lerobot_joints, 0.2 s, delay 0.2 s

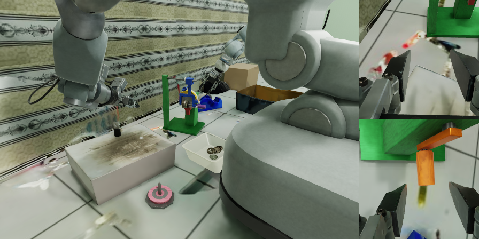R joints -1 30 -77 83 0 13 -17, 471 -239 165, 32 49 -81, 81 30 50, 45. L joints 29 -27 42 -72 -48 -20 44, 455 230 218, 33 -80 -49, -92 -38 0, 40. Camera -261 684 518, 64 -65 -40, -71 -70 0
{"right_j1.pos": -0.5, "right_j2.pos": 30.4, "right_j3.pos": -77.4, "right_j4.pos": 82.6, "right_j5.pos": 0.2, "right_j6.pos": 12.9, "right_j7.pos": -17.1, "right_grip.pos": 44, "left_j1.pos": 29.4, "left_j2.pos": -27.4, "left_j3.pos": 41.8, "left_j4.pos": -71.5, "left_j5.pos": -48.2, "left_j6.pos": -20.1, "left_j7.pos": 43.7, "left_grip.pos": 39}

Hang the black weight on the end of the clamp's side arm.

{"right_j1.pos": -0.5, "right_j2.pos": 30.4, "right_j3.pos": -77.4, "right_j4.pos": 82.6, "right_j5.pos": 0.2, "right_j6.pos": 12.9, "right_j7.pos": -17.1, "right_grip.pos": 44, "left_j1.pos": 26.8, "left_j2.pos": -24.2, "left_j3.pos": 42.8, "left_j4.pos": -63.9, "left_j5.pos": -44.2, "left_j6.pos": -17.6, "left_j7.pos": 49.2, "left_grip.pos": 47}
